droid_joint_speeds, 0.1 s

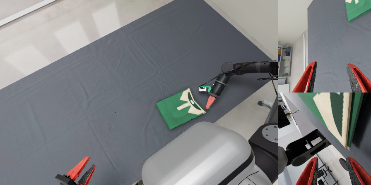R joints -5 103 -85 49 -70 -19, 174 -376 59, -40 78 -49, -9 -56 -82, 36. L joints -56 85 -25 -17 37 65, 271 223 385, 38 -77 -51, -65 17 -75, 39. Camera 218 67 926, 27 -19 -94, -58 -82 0

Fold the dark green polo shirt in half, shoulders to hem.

[0.00, 0.00, -0.01, 0.00, 0.00, 0.00, 0.63, 0.00, 0.00, 0.00, 0.00, 0.00, 0.00, 0.59]
